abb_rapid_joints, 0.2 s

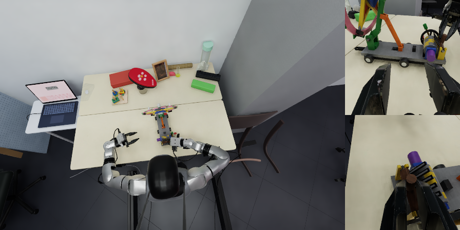R joints -42 -67 62 -26 44 7 18, 228 -9 79, 21 87 -46, 97 -14 17, 11. L joints -25 64 -20 27 -58 -15 -81, 276 184 121, 33 -93 -15, -94 -33 1, 38. Camera 45 -41 994, 38 -2 -93, -9 -100 -2
T_ROB_R: MoveAbsJ [-42.3,-67.1,61.7,-26.4,43.5,7.1,18.4], vmax, fine, tool0;
T_ROB_R: g_MoveTo 11.0;
T_ROB_L: MoveAbsJ [-24.9,63.6,-20.4,27.1,-58.5,-14.7,-80.7], vmax, fine, tool0;
T_ROB_L: g_MoveTo 37.6;

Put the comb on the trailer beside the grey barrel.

T_ROB_R: MoveAbsJ [-48.3,-65.3,60.9,-22.4,54.6,15.3,25.4], vmax, fine, tool0;
T_ROB_R: g_MoveTo 0.0;
T_ROB_L: g_MoveTo 38.1;
